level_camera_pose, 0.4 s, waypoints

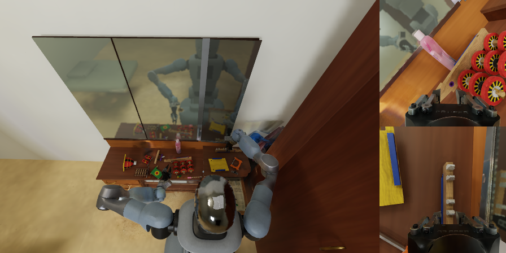R 348 1233 789, -11 98 18, -2 -18 98, 28. L -182 1238 614, 13 36 92, 62 70 -36, 30. Camera 1340, 0 75 66, 100 0 0
R587808447489598518498482598028 L454810404513536592562570464030

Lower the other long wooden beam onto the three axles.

R587812448489598517499482598000
